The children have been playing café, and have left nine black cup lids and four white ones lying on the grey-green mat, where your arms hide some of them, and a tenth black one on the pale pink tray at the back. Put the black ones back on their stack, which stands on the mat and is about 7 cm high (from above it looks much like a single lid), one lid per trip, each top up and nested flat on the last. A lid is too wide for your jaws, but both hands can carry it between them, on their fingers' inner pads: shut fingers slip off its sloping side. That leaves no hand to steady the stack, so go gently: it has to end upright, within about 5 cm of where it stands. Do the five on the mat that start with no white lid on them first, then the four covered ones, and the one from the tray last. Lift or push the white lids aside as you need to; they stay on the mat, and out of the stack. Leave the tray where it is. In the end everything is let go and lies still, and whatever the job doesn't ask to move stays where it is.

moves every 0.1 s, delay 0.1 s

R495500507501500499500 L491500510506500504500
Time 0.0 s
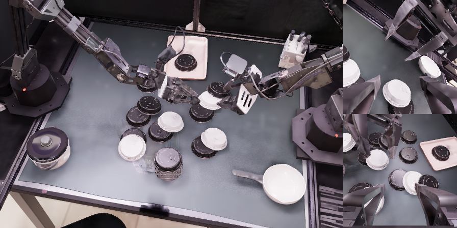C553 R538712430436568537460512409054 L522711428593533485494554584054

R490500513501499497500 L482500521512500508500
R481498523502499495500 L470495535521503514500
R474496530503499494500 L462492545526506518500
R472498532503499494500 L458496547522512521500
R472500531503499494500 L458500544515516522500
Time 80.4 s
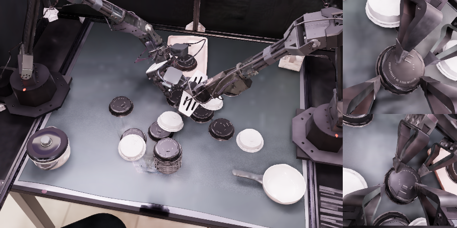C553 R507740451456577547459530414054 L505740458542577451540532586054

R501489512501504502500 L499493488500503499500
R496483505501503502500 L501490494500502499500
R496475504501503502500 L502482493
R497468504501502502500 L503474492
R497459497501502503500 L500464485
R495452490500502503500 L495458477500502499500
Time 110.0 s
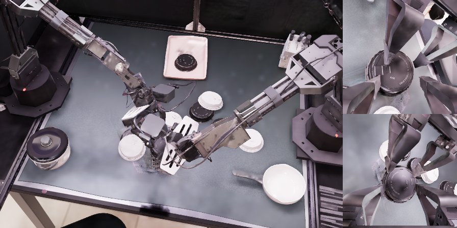C553 R497718390461578549456530416054 L493717394540576448545533583054

R498490484498498503500 L498521515503499504500
R499481482498498504500 L497518518504499504500
R499473482498498504500 L495516518504499504500
R503476492500500502500 L492499514502500503500
R507480502502501501500 L490482508500500501500
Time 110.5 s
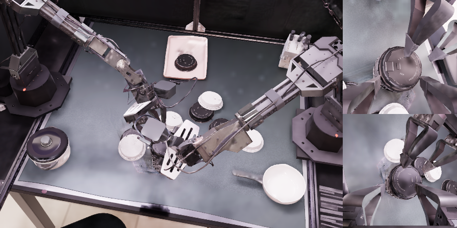C553 R497717386461578548456530415054 L494716399540577450544532584053

R504481502 L491488505
R502481500 L494503503
R500482498500498503500 L496513502502501503500
R500483497499498503500 L497515503502500503500
R500483498500498503500 L497515503502500503500
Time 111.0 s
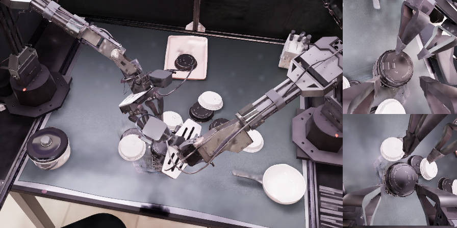C553 R499716387463578550455532417054 L492710399542575448544533583053

R500483498499499503500 L497515503502500503500
R500488497 L497514502502500503500
R500493498 L498513502502500503500
R500497499 L500508501
R500498500 L500505501
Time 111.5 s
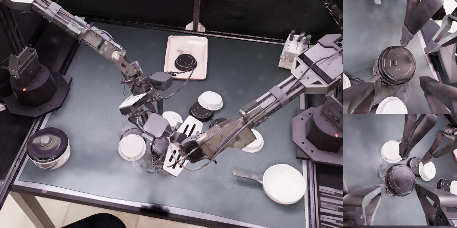C553 R499712387460578549455531416054 L492712400540577450544532584053

L500502501
hold
hold
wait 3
R513501501 L491500504500500500478
R525502503 L482501509500500500478
